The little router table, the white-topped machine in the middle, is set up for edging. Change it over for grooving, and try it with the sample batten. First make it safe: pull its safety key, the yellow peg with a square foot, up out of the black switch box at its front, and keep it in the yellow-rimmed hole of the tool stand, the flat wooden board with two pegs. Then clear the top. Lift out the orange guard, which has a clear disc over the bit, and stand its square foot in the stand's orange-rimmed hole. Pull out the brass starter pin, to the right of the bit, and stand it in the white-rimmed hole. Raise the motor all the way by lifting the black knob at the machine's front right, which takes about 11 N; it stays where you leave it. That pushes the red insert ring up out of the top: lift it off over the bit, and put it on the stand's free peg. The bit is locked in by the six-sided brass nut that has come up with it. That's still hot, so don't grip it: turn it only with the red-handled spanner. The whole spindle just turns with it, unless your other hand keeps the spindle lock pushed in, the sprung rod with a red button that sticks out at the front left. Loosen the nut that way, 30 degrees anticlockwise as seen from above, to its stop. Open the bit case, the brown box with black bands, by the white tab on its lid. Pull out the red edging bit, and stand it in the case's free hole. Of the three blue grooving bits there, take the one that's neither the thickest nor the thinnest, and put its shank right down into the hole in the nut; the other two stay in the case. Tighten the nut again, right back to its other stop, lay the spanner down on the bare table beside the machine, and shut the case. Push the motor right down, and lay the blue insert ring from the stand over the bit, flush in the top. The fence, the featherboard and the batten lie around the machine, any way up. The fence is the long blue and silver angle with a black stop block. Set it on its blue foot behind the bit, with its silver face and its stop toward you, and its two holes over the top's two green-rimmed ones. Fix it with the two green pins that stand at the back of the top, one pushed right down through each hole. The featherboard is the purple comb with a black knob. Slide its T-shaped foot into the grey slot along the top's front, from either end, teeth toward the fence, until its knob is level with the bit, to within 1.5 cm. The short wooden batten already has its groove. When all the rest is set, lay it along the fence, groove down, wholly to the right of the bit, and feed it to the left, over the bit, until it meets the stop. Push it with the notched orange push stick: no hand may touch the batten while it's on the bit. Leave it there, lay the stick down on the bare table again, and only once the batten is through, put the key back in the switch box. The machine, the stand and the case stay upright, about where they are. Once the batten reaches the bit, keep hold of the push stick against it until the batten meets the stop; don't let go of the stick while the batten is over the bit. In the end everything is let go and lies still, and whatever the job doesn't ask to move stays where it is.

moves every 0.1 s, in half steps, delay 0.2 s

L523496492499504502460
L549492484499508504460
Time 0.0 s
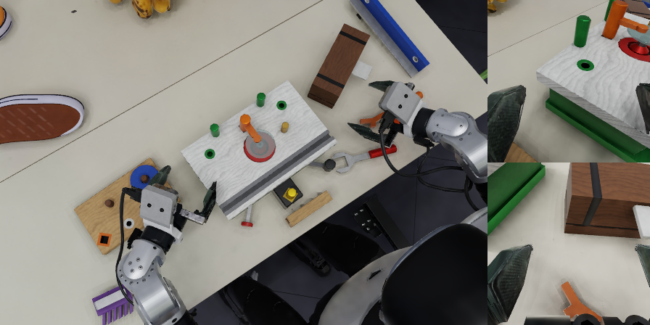C575 R558678327431554548548484586083e615659269 L483667291536528589593488466082e490661212

L572488476500512507460
L579482476501512508478
L582482475501514508490
L582486475500514507500
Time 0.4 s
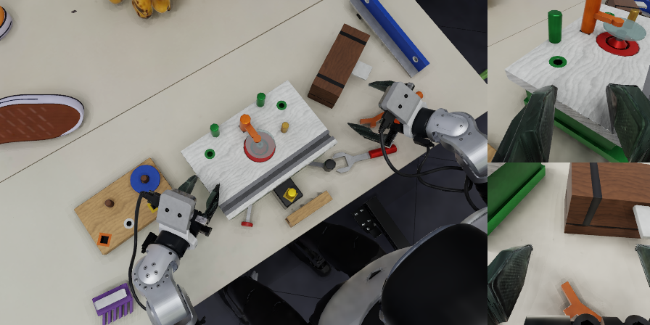C575 R558678327431554548548484586083e615659269 L491667287539531587592490462034e492662209

L583490474500514507500
L584494472500514507500
L558496481500510503500
L560502482499510502500
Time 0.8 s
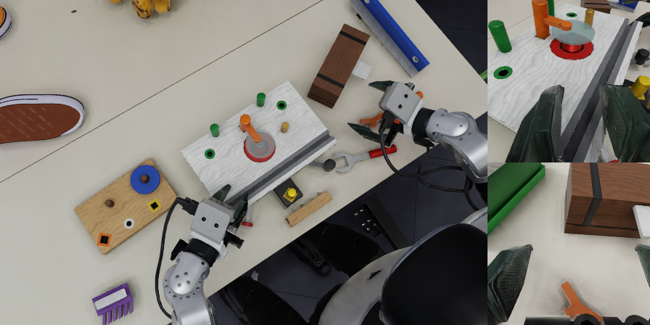C575 R558678327431554548548484586083e615659269 L505665283543533584589496455028e495663205

L568508478498512503500
L586512471498516506500
L567530486498514506500
L545544503498510506500
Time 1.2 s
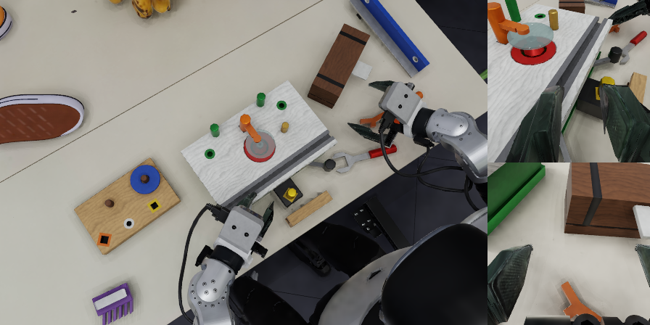C575 R558678327431554548548484586083e615659269 L515666279548534581587498450028e497664202

L526544512498506503500
L521538515
L518530516
L517524517e499504512
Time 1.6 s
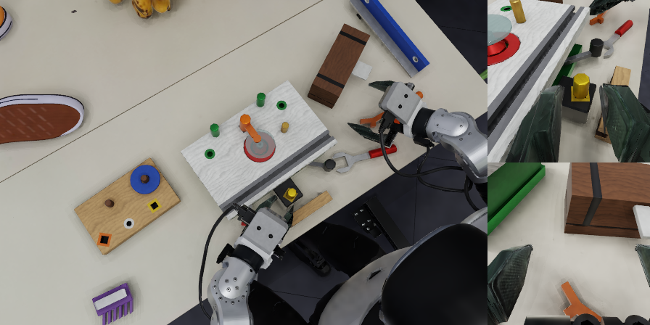C575 R558678327431554548548484586083e615659269 L523671279551536578584500445028e499665201

L512516511e495500506
L511514508
L511514508
L513514509
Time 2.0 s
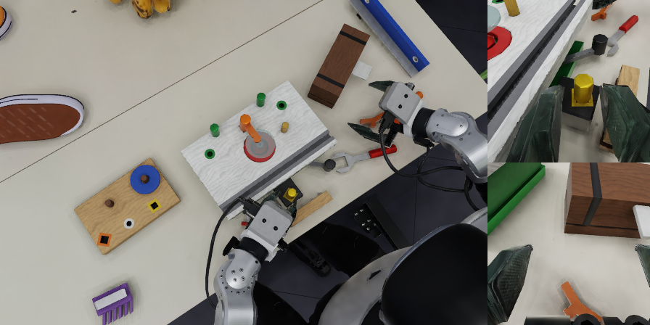C575 R558678327431554548548484586083e615659269 L525675282551537578584501445028e499666203

L512512511
L510512510
L509510509
L508508503
